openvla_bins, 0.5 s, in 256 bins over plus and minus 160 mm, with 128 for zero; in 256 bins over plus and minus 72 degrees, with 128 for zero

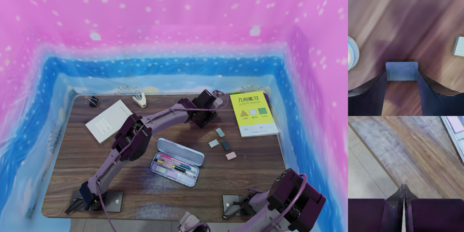R 32 388 738, -66 -30 69, 65 -68 32, 0. L 138 27 985, 44 11 89, 62 68 -39, 43. Camera 891, -1 -49 -87

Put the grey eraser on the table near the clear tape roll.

128 128 128 128 128 128 0 128 128 129 128 128 128 100
